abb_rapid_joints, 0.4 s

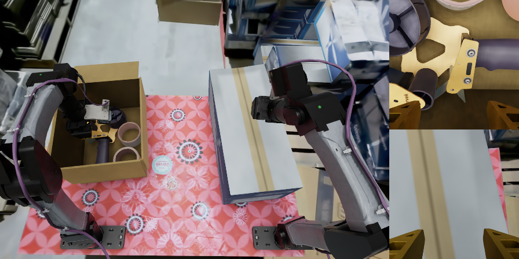R joints 19 84 92 -66 10 20, 340 -223 265, 53 0 -85, -5 -100 -3, 47. L joints 8 108 92 -76 3 90, 346 349 119, -2 -5 -100, -99 -14 3, 53. Camera -7 2 850, 43 -2 -90, 0 -100 2
T_ROB_R: MoveAbsJ [19.2,84.2,91.7,-66.5,10.2,19.8], vmax, fine, tool0;
T_ROB_R: g_MoveTo 47.4;
T_ROB_L: MoveAbsJ [7.6,107.7,92.3,-75.9,3.0,89.6], vmax, fine, tool0;
T_ROB_L: g_MoveTo 53.3;

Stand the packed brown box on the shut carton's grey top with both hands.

T_ROB_R: MoveAbsJ [29.8,83.1,90.0,-63.7,18.1,30.2], vmax, fine, tool0;
T_ROB_R: g_MoveTo 46.7;
T_ROB_L: MoveAbsJ [9.0,101.9,92.4,-75.5,7.6,80.0], vmax, fine, tool0;
T_ROB_L: g_MoveTo 53.7;
